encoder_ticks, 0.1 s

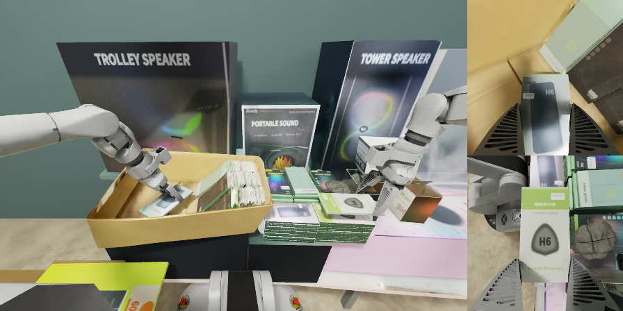R joints 36 -65 -147 -73 33 4 67, 250 -445 842, 1 20 -98, 100 -5 0, 93. L joints 7 65 86 -94 -80 60 -5, 343 275 791, 33 -22 -92, -53 -85 1, 94. Base. Camera -239 24 1312, 87 0 -50, 0 -100 0
2453,1314,379,1221,2421,2098,2814,93,2129,2787,3021,973,1139,2730,1993,94,0,0,2048

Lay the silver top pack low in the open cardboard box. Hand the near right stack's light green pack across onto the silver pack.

2473,1336,329,1227,2452,2113,2798,87,2161,2784,3033,998,1154,2685,1991,88,0,0,2048
